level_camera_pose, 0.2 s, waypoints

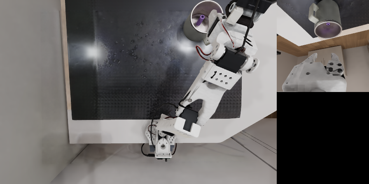R 154 363 135, 25 72 65, -93 -2 38, 31. Camera 553, -8 99 -8, 100 8 0
R539591284525572565407498538031

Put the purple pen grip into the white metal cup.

done
